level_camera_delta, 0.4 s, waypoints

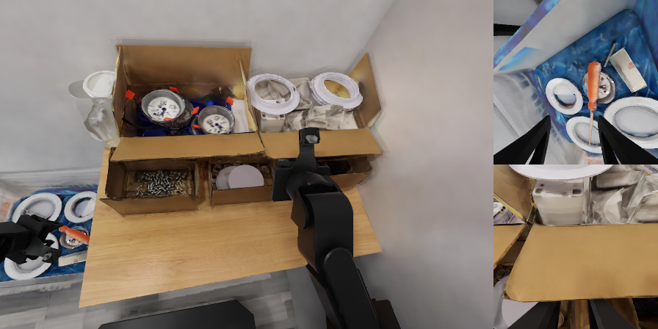R 136 395 238, -11 57 82, 99 0 13, 25. L -450 707 142, 15 92 37, -37 40 -84, 49. Camera 503, 12 86 50, 99 -14 0

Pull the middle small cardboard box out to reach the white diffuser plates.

R500500500500500500491 L500500500500500500501
